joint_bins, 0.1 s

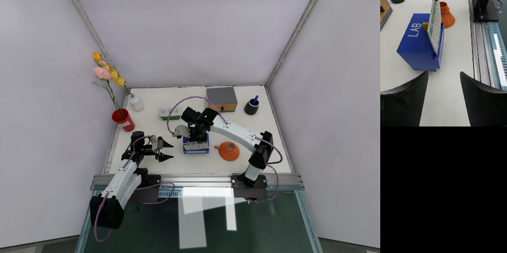R joints 57 99 97 -75 -9 -33, 175 -21 189, -2 27 -96, -100 -3 1, 3. L joints -7 40 17 -18 71 40, 141 134 139, 12 -97 -20, -99 -12 -2, 59. Camera -170 0 962, 50 3 -87, 0 -100 -3

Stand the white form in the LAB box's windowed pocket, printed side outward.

131 133 129 134 133 133 0 128 128 128 128 128 128 175
